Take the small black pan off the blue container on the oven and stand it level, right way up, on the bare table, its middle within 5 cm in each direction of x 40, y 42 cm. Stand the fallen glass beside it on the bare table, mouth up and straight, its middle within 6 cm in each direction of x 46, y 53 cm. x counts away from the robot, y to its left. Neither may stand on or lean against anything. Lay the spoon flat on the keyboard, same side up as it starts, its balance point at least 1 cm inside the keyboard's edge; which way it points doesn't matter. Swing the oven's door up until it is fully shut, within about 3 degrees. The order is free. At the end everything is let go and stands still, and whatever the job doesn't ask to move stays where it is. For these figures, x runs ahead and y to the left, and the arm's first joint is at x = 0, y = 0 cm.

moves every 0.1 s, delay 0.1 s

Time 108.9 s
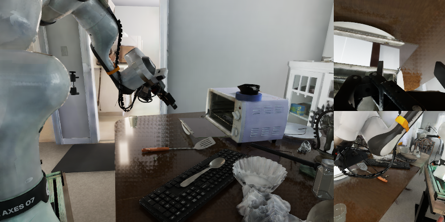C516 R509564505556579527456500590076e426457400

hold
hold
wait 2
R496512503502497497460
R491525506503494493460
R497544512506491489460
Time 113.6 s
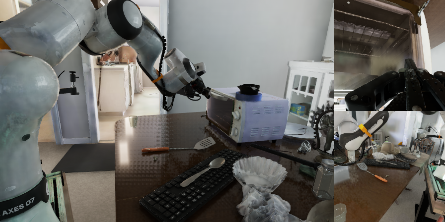C516 R559553521563566542446499584000e458479404

R515503501
R515503501
R515503501
R505496497500499497540
R495490493500499497540
R483475480498497497540
R472461466496495498540
R479449451492489499540
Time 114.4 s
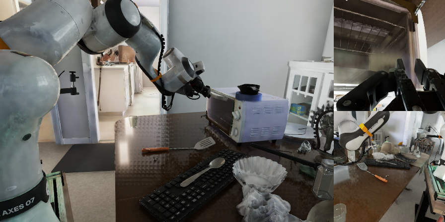C516 R556550521563565543444500583032e457474401

R493438437488484499540
R507441431485480500540
R514450432483477501537
R513459436483476502528
R511467441484475502518
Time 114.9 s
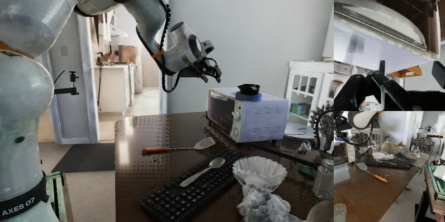C516 R563526502555570544429512569081e461454385

R510474442486475503509
R512479440488475504500
R515484434491476506500
R518487428493477507500
R519492422496478508500
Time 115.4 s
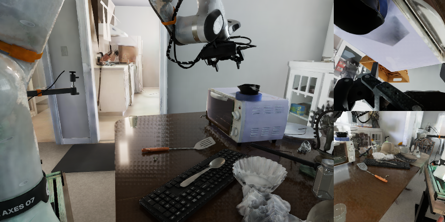C516 R574512479538579548412516544089e468445365

R520496420498479509500
R520500419501480510500
R521502420502481510500
R520519443503483509500
R519535467504486508500
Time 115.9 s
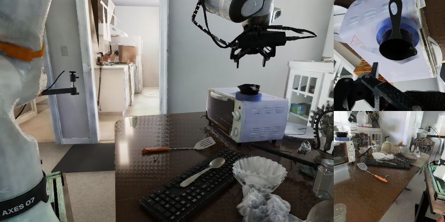C516 R584509445517584552403506523089e473443350

R512545499504490506500
R508549520505494504500
R504537524504496503500
R504523520504498501500
R506512513
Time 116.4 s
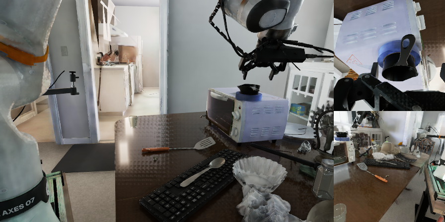C516 R585521444507583555401499514089e479447347

R507507508
R506507506
R505508506
R504509506
R503508504
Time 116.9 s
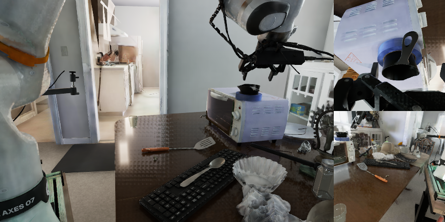C516 R586521446507582557401500514089e480449347

R503505502
R502502500
R501498499
R500497499
R500498499
